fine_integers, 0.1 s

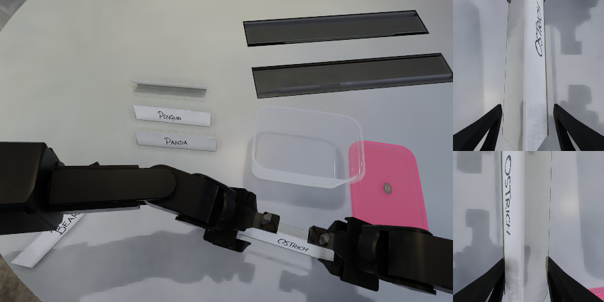R 271 -203 60, 8 30 -95, 96 -29 0, 43. L 314 -53 57, -17 -56 -81, -96 29 0, 59. Camera 271 2 562, 39 -2 -92, -1 -100 2
27068,-20310,5973,-23490,-17465,-3693,4335,31424,-5319,5742,15457,-20798,5040,5868

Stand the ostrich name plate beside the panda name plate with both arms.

27059,-20308,6057,-23431,-17503,-3714,0,31461,-5316,5738,15471,-20792,5047,1745
